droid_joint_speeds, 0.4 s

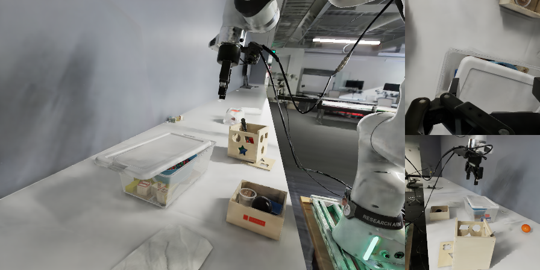R joints 0 -15 -16 -118 11 103 -24, 473 -84 286, 3 25 -97, -13 96 24, 88. Camera 349 614 366, 24 -93 -29, -96 -27 9

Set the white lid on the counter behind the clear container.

[0.04, -0.13, 0.14, -0.19, -0.16, 0.23, 0.10, 0.39]
